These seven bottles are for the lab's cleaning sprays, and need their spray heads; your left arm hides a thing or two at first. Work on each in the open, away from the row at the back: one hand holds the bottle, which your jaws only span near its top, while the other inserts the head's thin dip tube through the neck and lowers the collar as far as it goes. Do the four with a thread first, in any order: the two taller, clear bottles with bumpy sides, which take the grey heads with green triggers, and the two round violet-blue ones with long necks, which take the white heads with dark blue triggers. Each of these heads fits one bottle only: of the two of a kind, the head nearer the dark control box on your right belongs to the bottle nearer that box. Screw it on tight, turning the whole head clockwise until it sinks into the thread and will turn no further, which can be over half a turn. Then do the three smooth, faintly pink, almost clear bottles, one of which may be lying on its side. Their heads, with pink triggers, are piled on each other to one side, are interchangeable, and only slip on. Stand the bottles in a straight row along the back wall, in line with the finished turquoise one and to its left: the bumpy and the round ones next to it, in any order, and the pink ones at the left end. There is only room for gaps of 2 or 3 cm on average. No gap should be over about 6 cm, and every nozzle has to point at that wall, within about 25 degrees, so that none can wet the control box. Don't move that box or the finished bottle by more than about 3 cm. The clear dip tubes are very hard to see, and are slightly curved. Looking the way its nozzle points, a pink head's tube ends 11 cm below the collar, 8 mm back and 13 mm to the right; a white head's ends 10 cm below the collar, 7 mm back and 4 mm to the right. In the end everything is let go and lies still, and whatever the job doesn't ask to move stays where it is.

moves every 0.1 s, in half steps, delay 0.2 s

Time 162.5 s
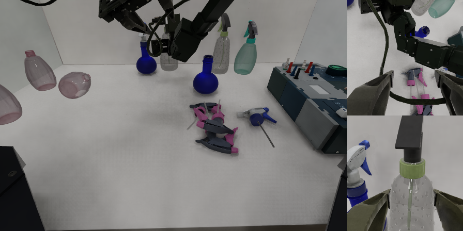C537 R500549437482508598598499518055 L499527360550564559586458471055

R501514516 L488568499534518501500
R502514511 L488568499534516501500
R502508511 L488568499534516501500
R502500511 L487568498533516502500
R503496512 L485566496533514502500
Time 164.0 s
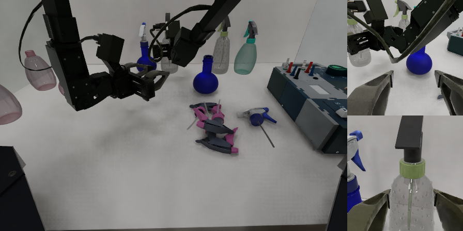C537 R500553439483507598598499518055 L496552365569503573573498431055

L493518490
L493518490
L493516490
L493516490
L493512490
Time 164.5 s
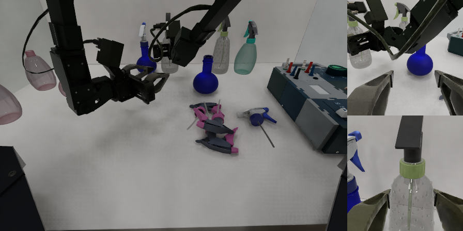C537 R500553439483507598598499517055 L496553365569503573573499431055

L493510492
L495506494
L498504496
L506502502
L515502506
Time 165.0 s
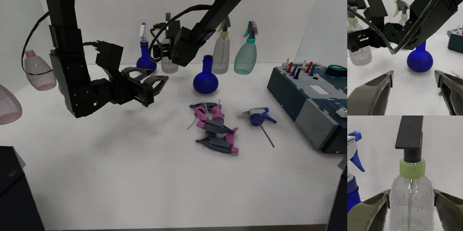C537 R500553439483507598598499517055 L496554364569504573573499431055

L534502521
L553500532
L570496543
L577494547
L566492542
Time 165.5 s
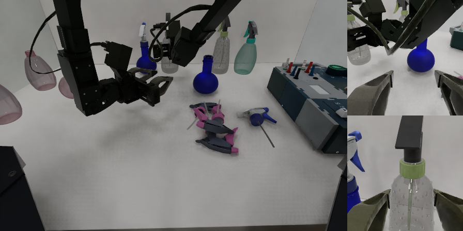C537 R500553439483507598598499517055 L501557369568506573573500432055

L566490539
L563492539
L545494526
L528494513
L516492505
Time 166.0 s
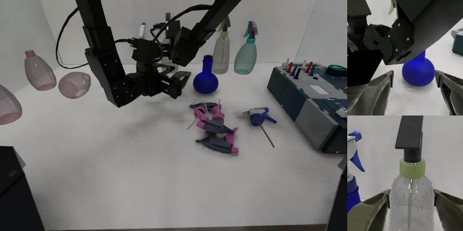C537 R500553439483507598598499517055 L513557377568506573573500432055

L512492504
L512492504
L512492504
L509494504
L506496502
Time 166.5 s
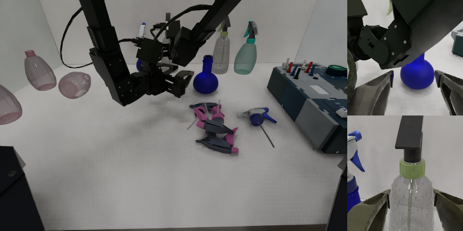C537 R500553439483507598598499517055 L514556377568505573573499432055

L503498500
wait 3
L502496501
hold
R500498500500500500515 L494498491
R498500499501500498515 L489498482
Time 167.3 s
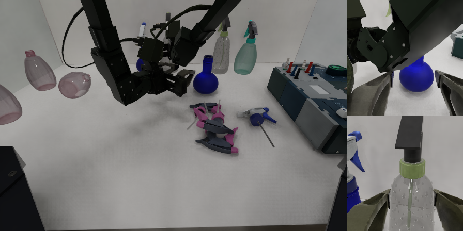C537 R500553439483507598598499517055 L515556377568505573573499432055

R500500500500500500512 L470496460
L457494440
L468490456
R498498499 L465488454
R500496500 L456488445
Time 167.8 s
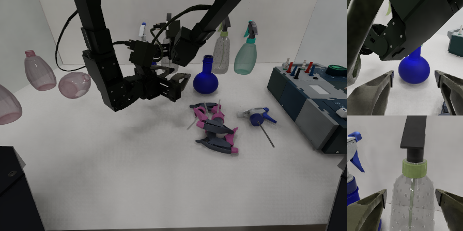C537 R500553439483507598598499517067 L509556369569505573573499431055

L468490456
R500492497 L477492468
R501484496 L479494474
R503480482 L484496481
R504472471 L490496490
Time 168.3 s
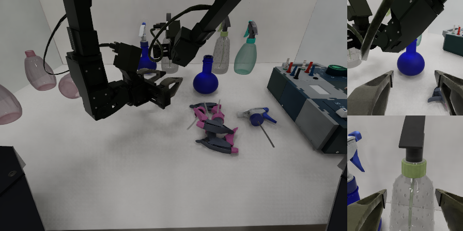C537 R501553439483507598598499517067 L504555362569504573573499431055

R505464454 L493498492
R507466438 L495496494
R515468426496498502500 L495498494
R525464424493496502500 L495498496
R520472450494498501500 L496498495
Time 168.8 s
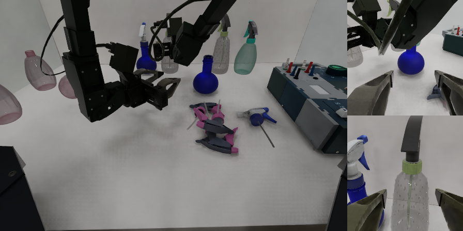C537 R502549429482508598598498518067 L503555362568504573573499431055

R534474455487496500500 L497498498
R546476449476494502500
R543476460480496503500
R555480464476496502500
R566482459470496503500
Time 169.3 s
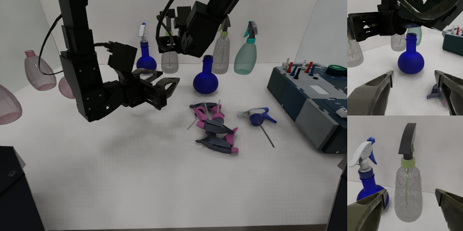C537 R507543418478518596598502522067 L503554361568504573573499431055

R563482462473496502500
R564488458470498503481
R567496447466498502481
R555500454470498503489
R552512447469498502500
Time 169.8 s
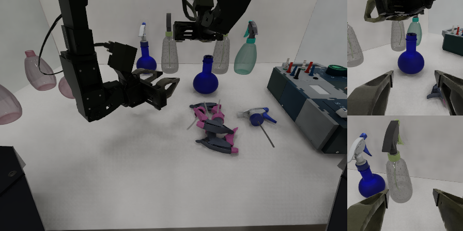C537 R520539408474539588596511524050 L503554361568505573573499431055

R555526436463498500500
R544524445470498497500
R542528444470498497500
R547538433464498498500
R542532444470500497500
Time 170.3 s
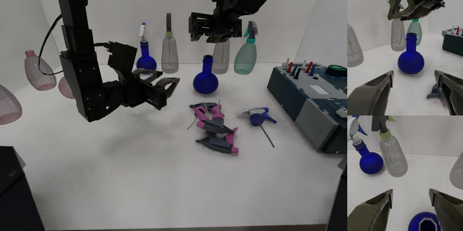C537 R528542397471557577596517523050 L503554361568505573573499431055

R546536442469502494500 L505502506
R547540433464502495500 L513502512
R540534440468502496500 L513502512
R546534439468502493500 L529500532
R548542429463502492500 L545498546
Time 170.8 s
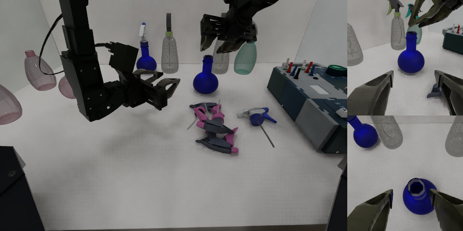C537 R535546385472573562596520519050 L504555362568506573573499432055

R542536441468504493500 L540498543
R541534446469504494500 L544498548
R540536440468504493500 L551498558
R541536438468506493500 L556500559
R547538430463506490500 L554504561
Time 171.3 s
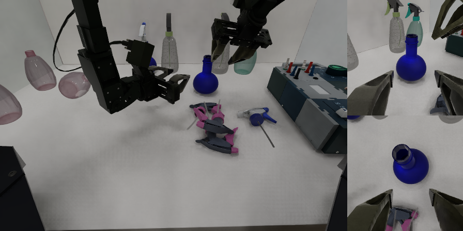C537 R541551374476586546597520514050 L514555372569505573573498431055

R549540424460506487500 L556508562
R538534439468504489500 L540508547
R540534440467506488500 L525508534
R545536434462508487500 L521506528
R536532445470506490500 L515504524
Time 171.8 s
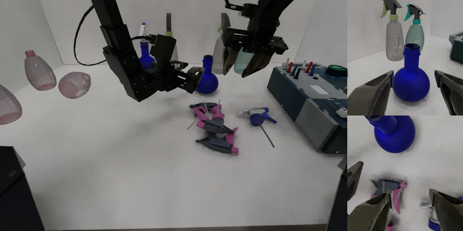C537 R548556362484595525599515507050 L523556381569505573573498431055

R537530448471506488500 L508502516
R532530447470506487500 L503502510
R535534444467506488500 L501504508
R526528459476504492500 L501500508
R524524468479504492500 L500500507
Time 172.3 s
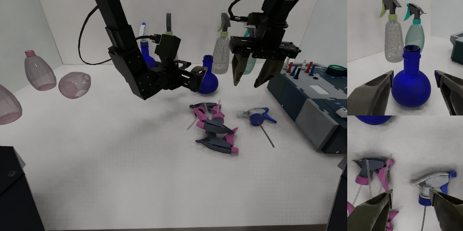C537 R554559354491599509600509502050 L524556383569505572573498431055

R523522470482504491500 L498502506
R520522470482504491500 L496502505
R516520475483504492500 L498500503
R518520476485504494500
R513516482486502495500
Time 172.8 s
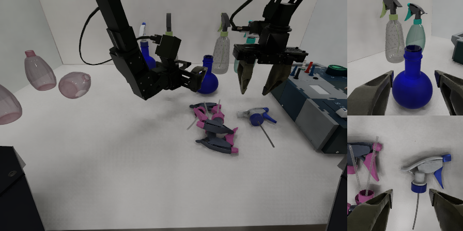C537 R557561349496600500600504500050 L524556383568505573573499432055

R514516481486504495500
R516518479486504495500
R513516482488504496500
R511514486490504497500
R510512487492502497500
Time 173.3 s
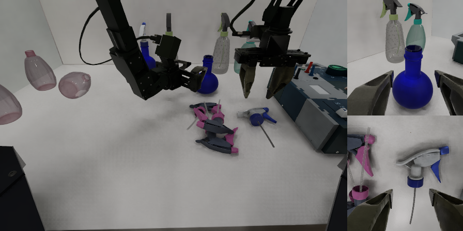C537 R558562346498600494600502500050 L524556383568505573573499431055

R509512492494504498500
R509512492494504498500
R507512490494502498500
R506510492
R504506495
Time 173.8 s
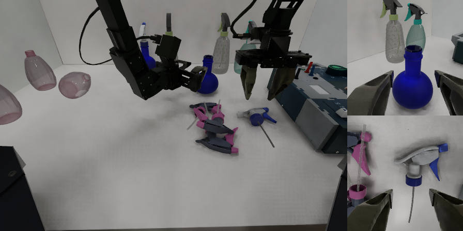C537 R559563346499600492600501499050 L524556383568505573573499431055

R502504497
R501502496
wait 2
R502508497 L504502505
R504516495 L508504509
R505534494498502499500 L520506520
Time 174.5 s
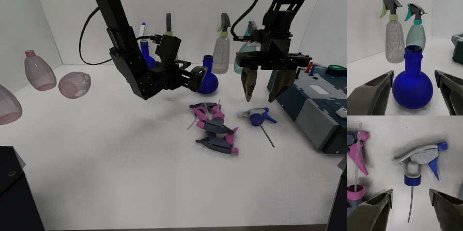C537 R559564345499600491600501499050 L525556384568505573573499431055

R507548488 L531510528
R507556488 L536514535
R508558486497502500500 L540518537
R505550486 L536518529
R503540490 L529510524
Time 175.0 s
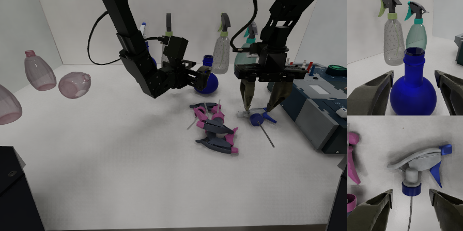C537 R560573345499600491600501497050 L531559390568505573573499432055

R501528488 L521508516
R503520490 L516504509
R502510491 L512502501
R502506491 L508498499
R502504491 L506498499
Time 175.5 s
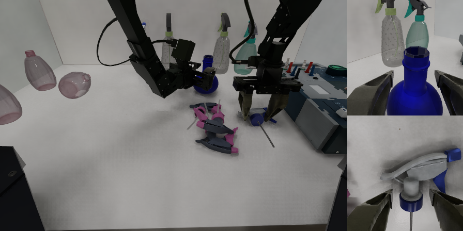C537 R560579344499600491600501496050 L534561394568505573573499432055

R502502491 L506496499
R500502493 L506496499
R502502491 L507496498
R500500493500498500460 L504498498500502500460
R501502496500500500460 L505496496500502500460
R500500500500500500465 L504498498500500500460
